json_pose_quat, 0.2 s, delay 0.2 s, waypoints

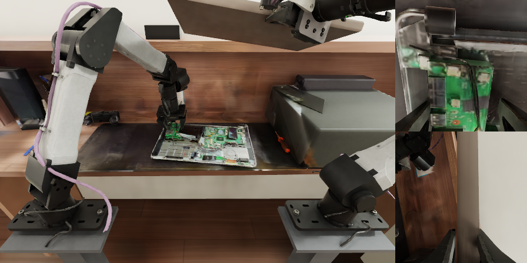R 141 -135 420, 88 44 -18, 29 -18 94, 17. L 376 94 34, 13 -6 -99, -4 -100 5, 56. Camera -249 2 417, 84 0 -54, 0 -100 0
{"right": {"position": [0.141, -0.135, 0.420], "rotation": [0.251, 0.494, 0.589, 0.589], "gripper": 0.017}, "left": {"position": [0.376, 0.094, 0.034], "rotation": [0.028, 0.997, -0.016, 0.066], "gripper": 0.056}}

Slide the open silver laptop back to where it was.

{"right": {"position": [0.141, -0.136, 0.419], "rotation": [0.253, 0.495, 0.588, 0.587], "gripper": 0.000}, "left": {"position": [0.370, 0.102, 0.023], "rotation": [0.004, 0.999, -0.025, 0.047], "gripper": 0.045}}
